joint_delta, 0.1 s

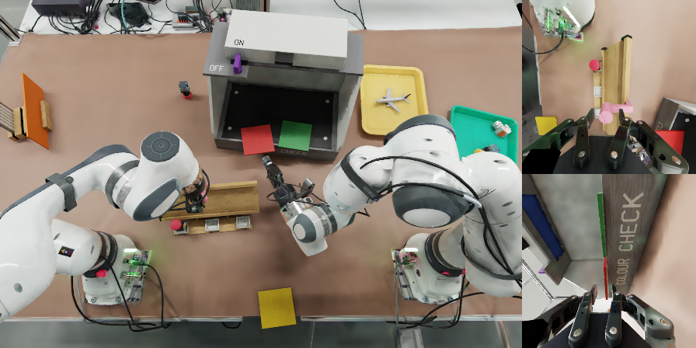R joints 62 40 15 -133 -133 87 -103, 309 7 90, 88 47 0, 0 0 -100, 31. L joints -18 -41 -50 -158 -36 124 -135, 151 203 208, -1 0 -100, 100 9 -1, 52. Camera -88 16 1042, 35 1 -94, 0 -100 -1

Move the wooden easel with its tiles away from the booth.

R500500500500500500500501 L496496502498499500505501
